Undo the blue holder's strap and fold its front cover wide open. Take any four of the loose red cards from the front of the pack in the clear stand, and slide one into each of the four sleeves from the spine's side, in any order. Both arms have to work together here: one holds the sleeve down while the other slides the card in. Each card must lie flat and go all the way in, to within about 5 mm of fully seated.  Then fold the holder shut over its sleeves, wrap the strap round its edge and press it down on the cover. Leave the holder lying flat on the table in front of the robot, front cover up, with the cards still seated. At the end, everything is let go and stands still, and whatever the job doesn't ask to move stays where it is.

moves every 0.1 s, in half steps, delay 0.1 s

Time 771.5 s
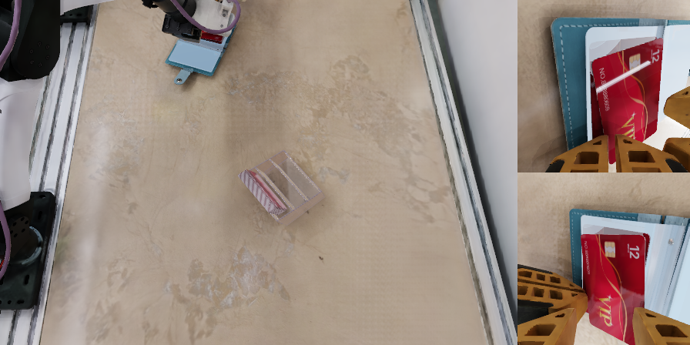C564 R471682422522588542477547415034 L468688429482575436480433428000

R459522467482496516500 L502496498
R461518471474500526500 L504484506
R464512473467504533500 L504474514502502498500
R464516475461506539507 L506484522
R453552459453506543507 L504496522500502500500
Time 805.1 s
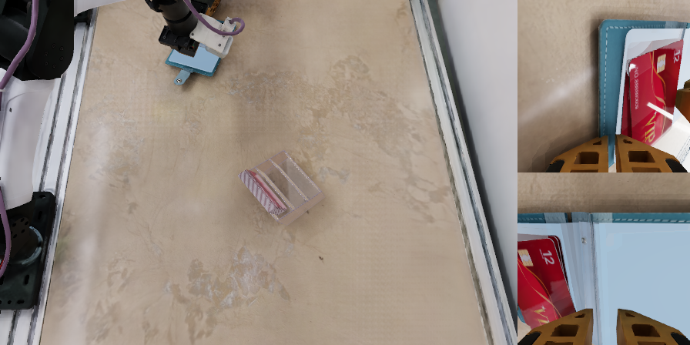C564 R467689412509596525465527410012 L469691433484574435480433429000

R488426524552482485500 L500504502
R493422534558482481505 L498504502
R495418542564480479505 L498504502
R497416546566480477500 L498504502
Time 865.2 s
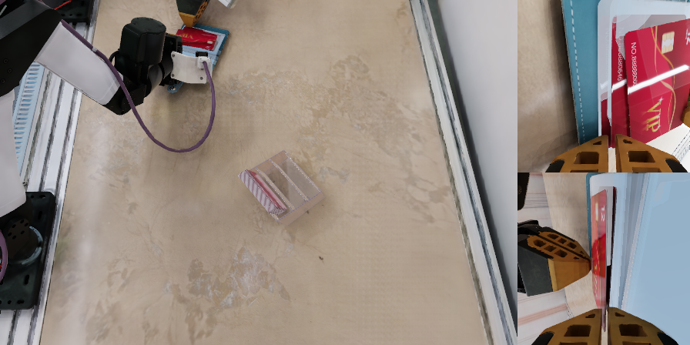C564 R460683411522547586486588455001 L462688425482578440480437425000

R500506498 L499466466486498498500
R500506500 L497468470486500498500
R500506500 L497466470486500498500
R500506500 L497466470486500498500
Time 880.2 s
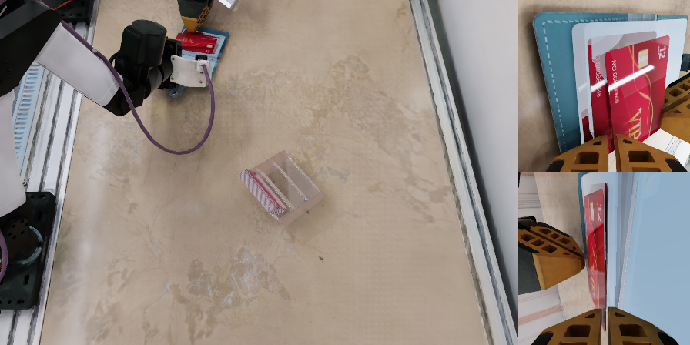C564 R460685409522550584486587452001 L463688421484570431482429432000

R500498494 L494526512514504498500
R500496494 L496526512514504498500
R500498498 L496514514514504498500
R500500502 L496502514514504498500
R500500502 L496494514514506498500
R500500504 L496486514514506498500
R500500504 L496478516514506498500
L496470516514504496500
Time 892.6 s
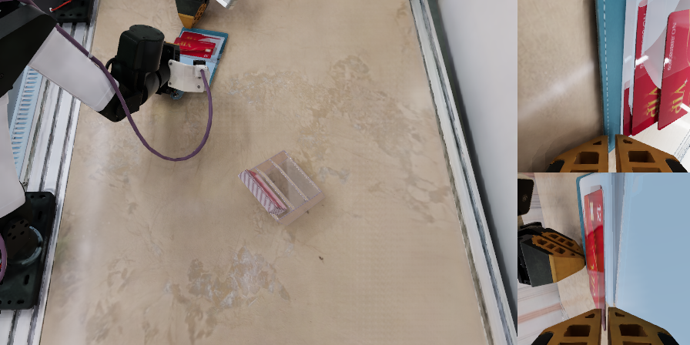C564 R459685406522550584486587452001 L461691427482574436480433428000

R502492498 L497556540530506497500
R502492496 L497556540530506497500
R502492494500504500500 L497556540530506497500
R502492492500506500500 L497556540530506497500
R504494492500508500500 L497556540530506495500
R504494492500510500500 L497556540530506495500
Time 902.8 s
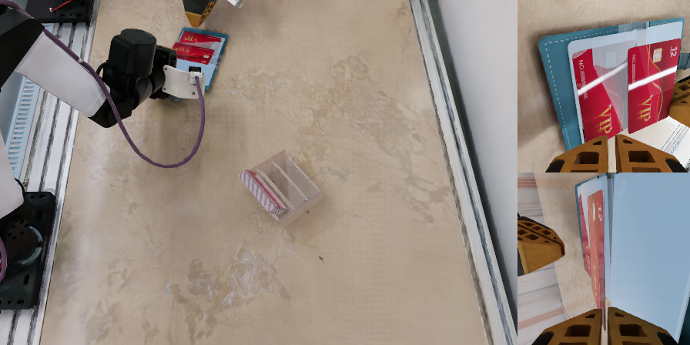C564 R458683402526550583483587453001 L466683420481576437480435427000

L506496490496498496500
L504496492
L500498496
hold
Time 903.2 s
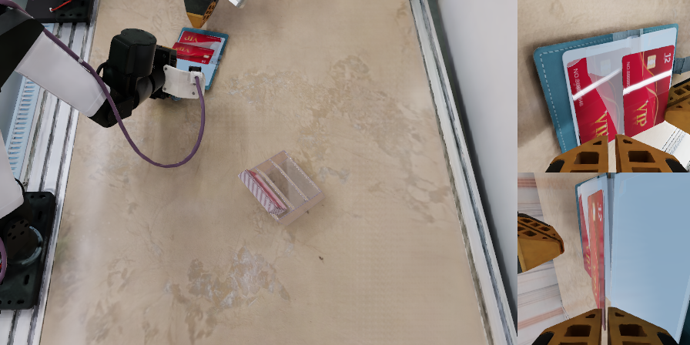C564 R458683402526550583483587453001 L467683419482575436480434428000

hold
L498498498
L496498498
L496498498
L496498498
L496498498
L496498500
L496498500
L496498500
L496498500
L496498500
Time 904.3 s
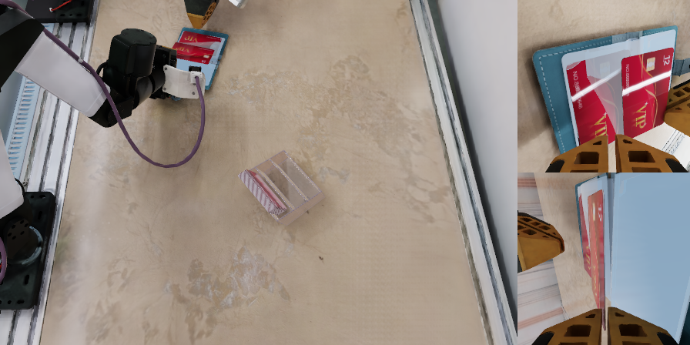C564 R458683402526550583483587453001 L467683419483575436480434428000

L498496500
L500494500
L502494500
hold
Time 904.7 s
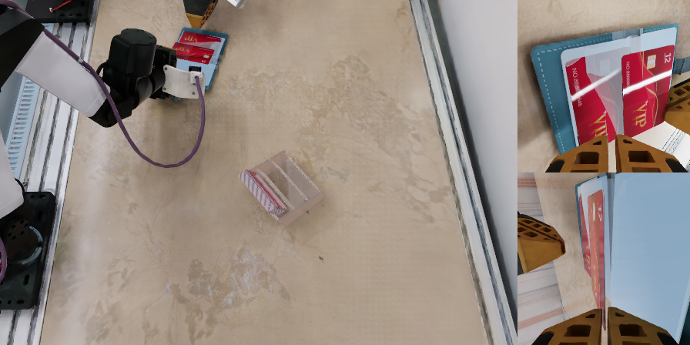C564 R458683402526550583483587453001 L467683419483575436480434428000

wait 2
L496500492
L492502482496498498500
L488506478
L488508480
L498506488
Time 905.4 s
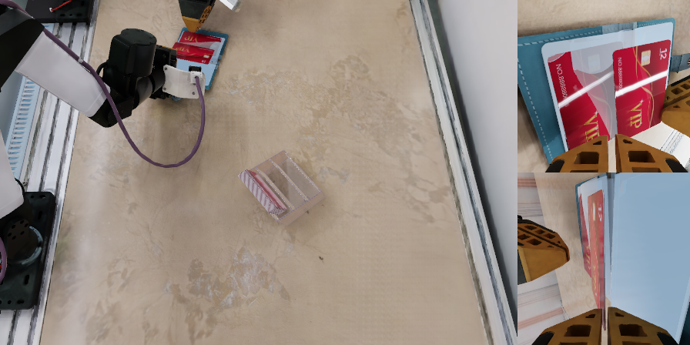C564 R458683402526550583483587453001 L464684417482574435480433429000

L502508494
L504512498500500500500
L502514500
L500518500
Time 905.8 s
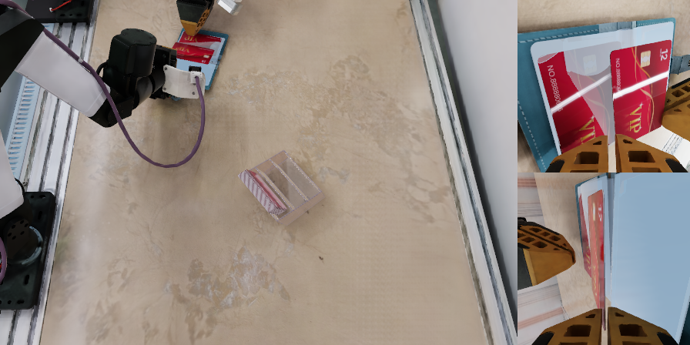C564 R458683402526550583483587453001 L464685416483574435480433429000

L498522500
L496522502
L496520502
L498514502
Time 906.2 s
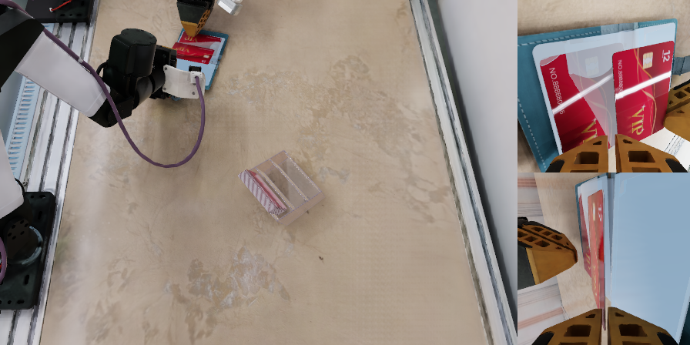C564 R458683402526550583483587453001 L464685416484574434480433429000

L498512504504502502500
L498512504
L498512504
L498512504
L498512504
L498512504
L498512506
L498512506
L500510504
L500506504
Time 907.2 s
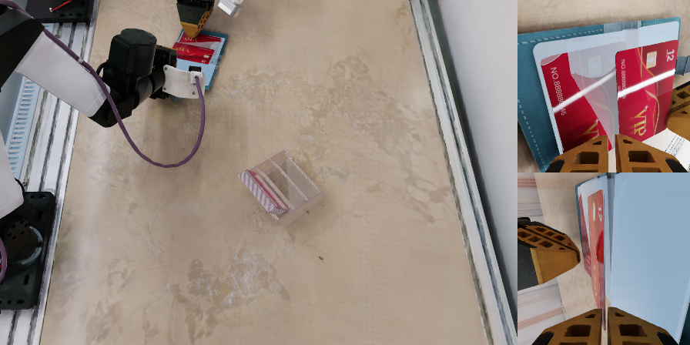C564 R458683402526550583483587453001 L464686416483574435480433429000

L500506504
L500506504
L500506504
L500506504
L500506504
L500504504
L502502502
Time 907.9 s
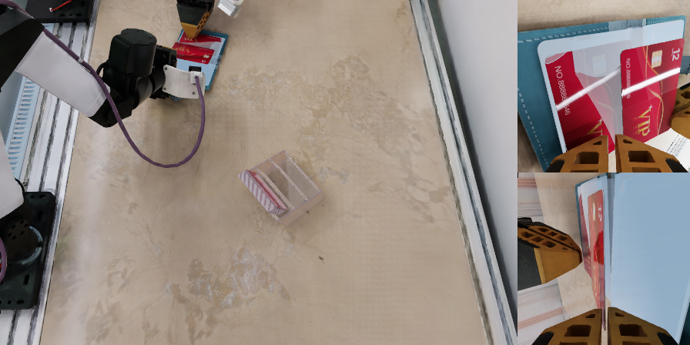C564 R458683402526550583483587453001 L464687416483575436480433428000

hold
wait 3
L500510504504500500500
L496518508506500500500
L498518508506500500500
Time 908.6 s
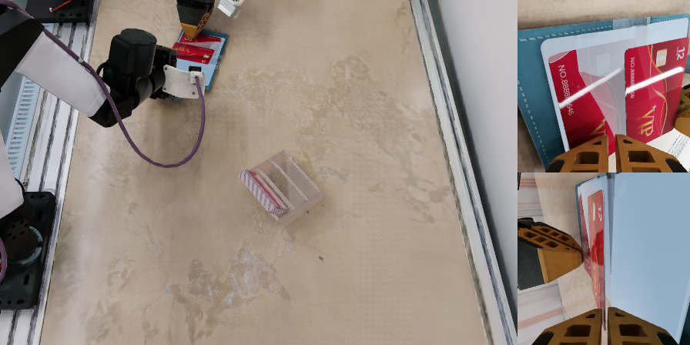C564 R458683402526550583483587453001 L464687416483575436480434428000

L494524510508502500500
L492528512510502502500
L492528512510502502500
L490532514514502502500
L488536516516502502500
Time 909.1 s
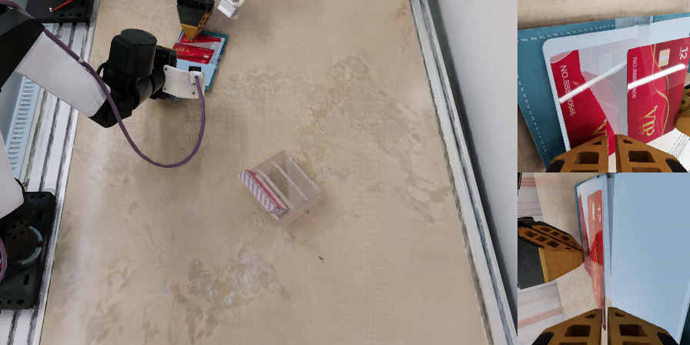C564 R458684402526550582484586452001 L464688416482575436480434428000

L488538516516502502500
L488536516514502502500
L488536516514502502500
L490532514512502502500
L490526514512502502500
L490526514512502502500
L490528514512502502500
L490528514512502502500
L490528514512502502500
L490528514512502502500
L490528514512502502500
L490528514512502502500
L490528514512502502500
R502498498 L490528514512502502500
R502498496 L490528514512502502500
R502498494 L490526514512502502500
R504498492 L490528514512502502500
R506496488 L490528514512502502500
R506496486 L490528514512502502500
R508496484500502500500 L490528514512502502500
R508496482 L490528514512502502500
R506496484 L490528514512502502500
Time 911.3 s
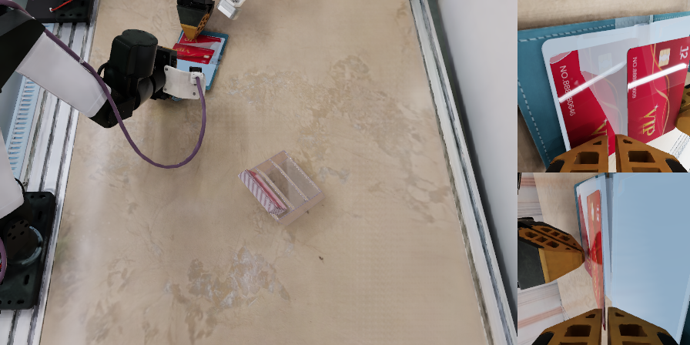C564 R459684401525550583483586453001 L464688416482575436480434428000

R506496484 L490528514512502502500
R504496484 L490528514512500502500
R504496486 L490528514512502502500
R504496486 L490528514512500502500
R504496486 L490528514512500502500
R504496486 L490528514512502502500
R504496486 L490528514512500502500
R504496486 L490528516512500504500
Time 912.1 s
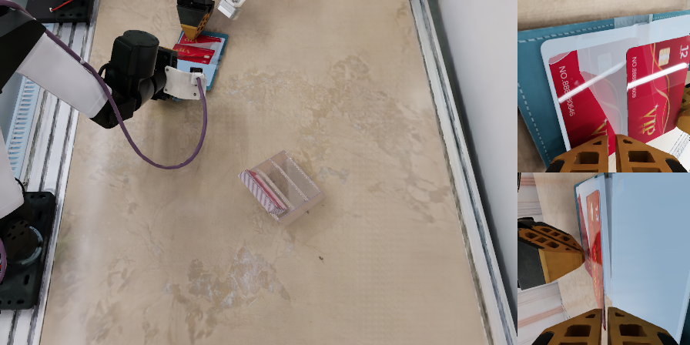C564 R459684401525550583483586453001 L464688416482575436479434428000

R504498486 L490528516512500504500
R502498490 L490528516512500504500
R500498498 L490526516512500504500
L490526516512500502500
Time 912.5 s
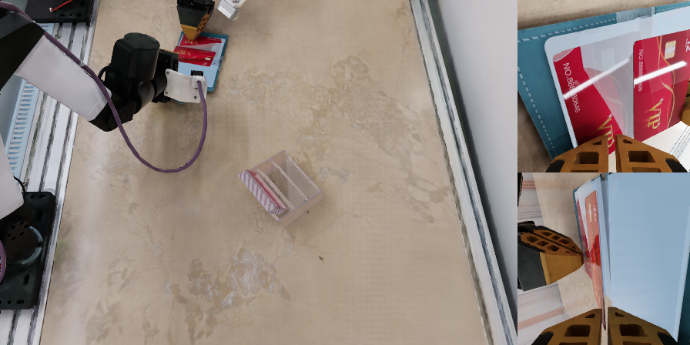C564 R459683400525550583482586453001 L464688416482575436479434428000

L490526516512500502500
R498498500500500498490 L490526516512500502500
L490526516512500502500
L490526516512500502500
L490526516512500502500
L490524516512500502500
R502498502 L490524516512500504500
R504498502 L490524516512500504500
R506498504500502498500 L490524516512500502500
R506498506 L490524516512500504500
R508498506 L490524516512500504500
R512498508 L490524516512500504500
R512498508500504498500 L490524516512500502500
R514498510 L490524516512500502500
R516498510 L490524516512500504500
R518498512 L490524516512500504500
R518498512 L490524516512500504500
R518498512 L490524516512500502500
R518498512 L490524516512500502500
R518498512 L490524516512500504500
R518498512 L490524516512500504500
R516498512 L490524514512500504500
R516498510 L490524514512500504500
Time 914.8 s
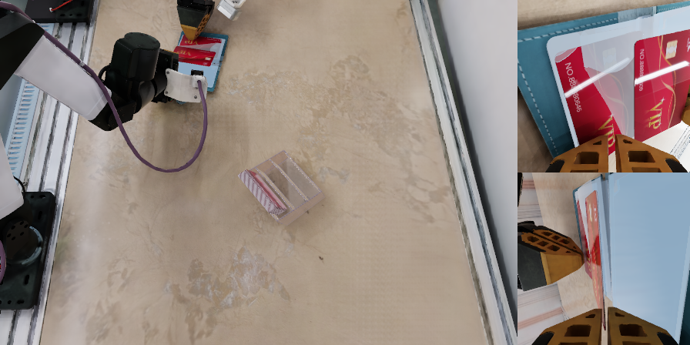C564 R459684400525551582482586452001 L464688416482575436479434428000

R516498510 L490524514512500504500
R516498510 L490524514512500504500
R516498512 L490524514512500504500
R512498508502504498507 L490524514512500504500
R508498506500502498500 L490524514512500504500
R504500502 L490524514512500504500
R500500500500500500500 L490524514512500504500
R500500498 L490524514512500504500
R500498494 L490524514512500504500
R500498492 L490524514512500504500
R498498490 L490524514512500504500
R498498490 L490524514512500504500
R498498490 L490524514512500504500
R498498490 L490524514512500504500
R498498490 L490524514512500504500
R498498490 L490524514512500504500
R498498490 L490524514512500504500
R498498490 L490524514512500504500
R498500494 L490524516512500504500
R496500498 L490524516512500504500
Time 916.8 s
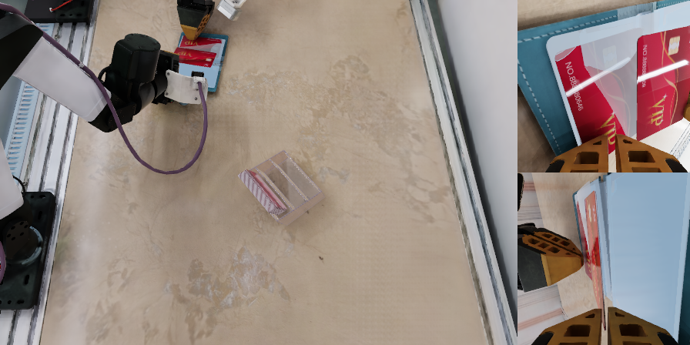C564 R460683398526551582482586452001 L464688416482575436479434428000

R494500502 L490524516512500504500
R494500502 L490524516512500504500
R494500502 L488538524518502502500
R494500502 L485550532524504502500
R494500502 L485552532524504502500
R494500502 L483560538528506503500
R494500504 L481566544532506503500
R494500502 L479568544534506505500
R494500502 L477572548536506505500
R494500502 L477578552538508505500
R494500502 L475582556542508505500
R494500502 L475584558542508505500
R494500502 L475584558542508505500
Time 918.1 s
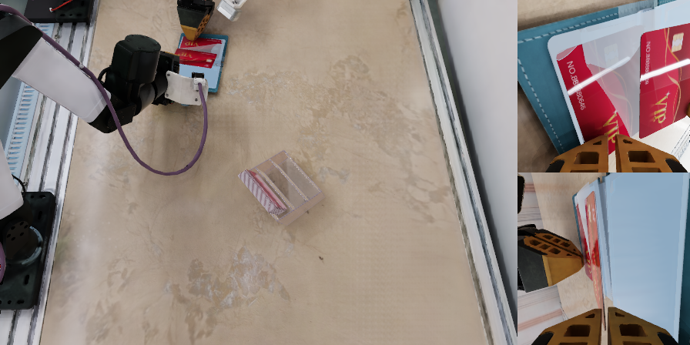C564 R460683398526551582482586452001 L464688416482575436479434428000

R494500502 L477584556542508505500
R494500502 L479578556542506505500
R496500502 L479574554540504507500
R496500502 L479574554540504507500
R496500502 L477576554540504507500
R496500502 L477576554540506507500
R496500502 L477576554540504507500
R496500502 L477576554540504507500
L477576554540506507500
L477576554540504507500
L477576554540504507500
R498504500500500500508 L477576554540504507500
R498508500 L477576554540504507500
R498510500 L477576554540506507500
R500514500 L477576554540504507500
R498514502 L477576554540504507500
R500512502 L477576554540504507500
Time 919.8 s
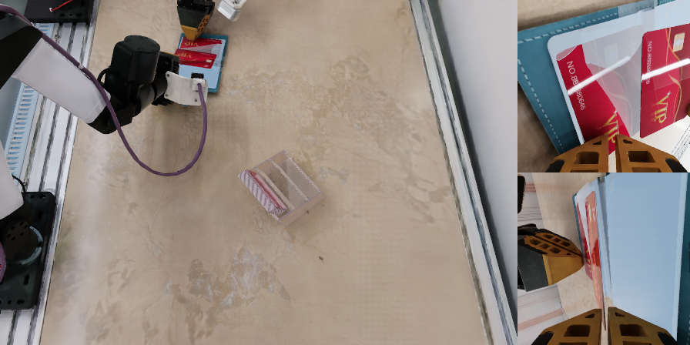C564 R460683398526551582482586453001 L464688416482575436479434428000

R500512502 L477576554540504507500
R500512502 L477576554540506507500
R500512502 L477576554540504507500
R500512502 L477576554540504507500
R500512502 L477576554540504507500
R500512502 L477576554540504507500
R500512502 L477576554540504507500
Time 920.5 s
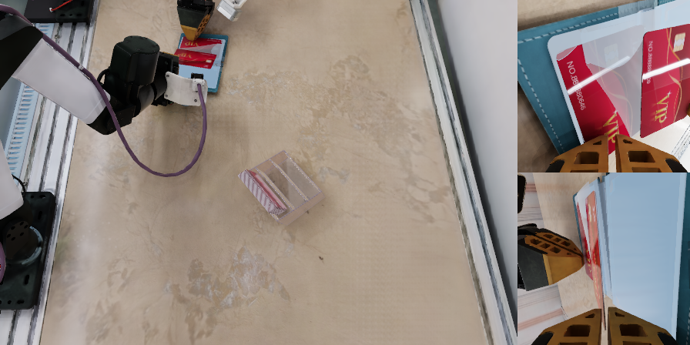C564 R460683398527550582483586453001 L464688416482575436479434428000

R500512502 L477576554540504507500
R500510502 L477576554540504507500
R500510502 L477576554540504507500
R500510502 L477576554540504507500
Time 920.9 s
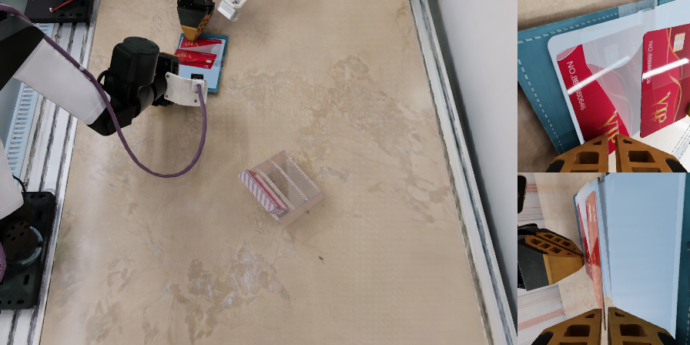C564 R460683398527550582483587453001 L464688416482575436479434428000

R500510502 L477576554540504507500
R500512502 L477576554540504507500
R500508500 L477576554540504507500
R500506496 L477576554540504507500
R498504492 L477576554540504507500
R498502490 L477576554540504507500
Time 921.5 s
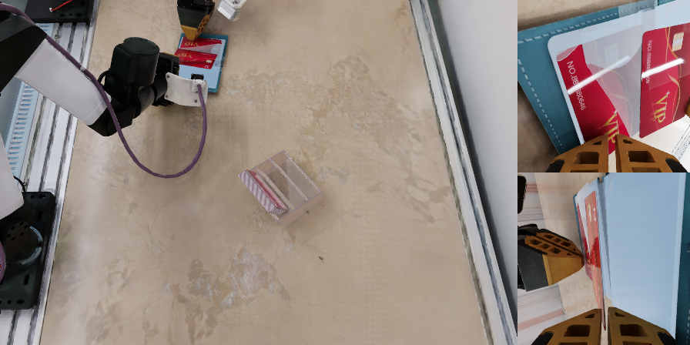C564 R460684398527549583483587454001 L464688416482575436479434428000

R496502488 L477576554540504507500
R494500486498500500500 L477576554540504507500
R494500482 L477576554540504507500
R494498482 L477576554540504507500
R496498484 L477576554540504507500
R496498486 L477576554540504507500
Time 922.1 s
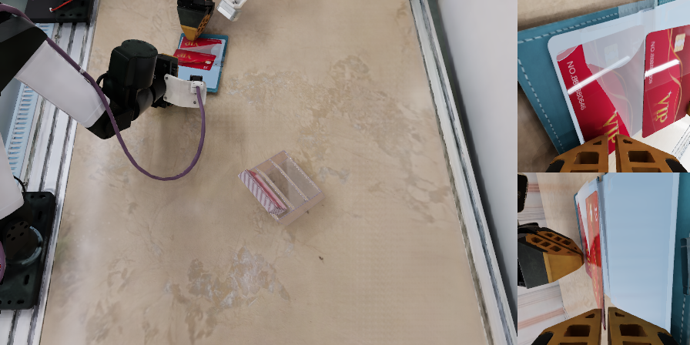C564 R460684397527548583483587454001 L464688416482575436479434428000

R498498486 L477576554540504507500
R498498486 L477576554540504507500
R498498486 L477576554540504507500
R498498486 L477576554540504507500
R498498486 L477576554540504507500
R498500490 L477576554540504507500
R498502492 L477576554540504507500
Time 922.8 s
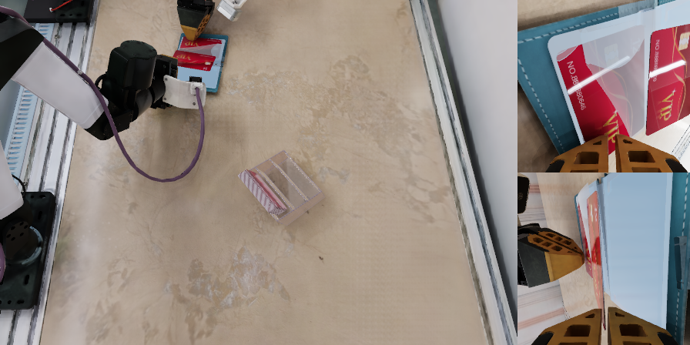C564 R460683396528549583483587454001 L464688416482575436478434428000

R498504496 L477576554540504507500
R498504496 L477576554540504507500
R496504496 L477576554540504507500
R498504496 L477576554540504507500
R498504496 L477576554540504507500
R498504498 L477576554540504507500
R498504498 L477576554540504507500
R498504498 L477576554540504507500
R498504498 L477576554540504507500
R498504498 L477576554540504507500
R498504498 L477576554540504507500
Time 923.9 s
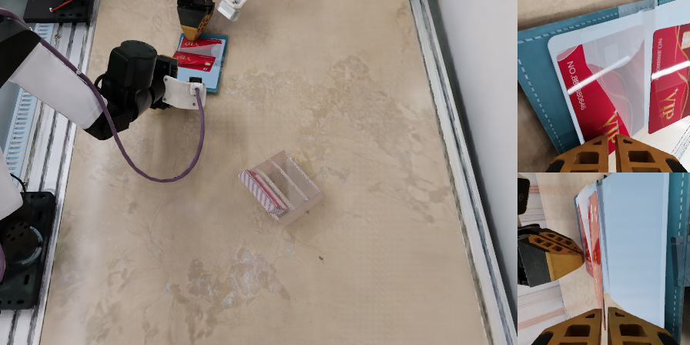C564 R460683396527549583482587454001 L464688416482575436478434428000

R498504498 L477576554540504507500
R498506498 L477576554540504507500
R498504498 L477576554540504507500
R498504500 L477576554540504507500
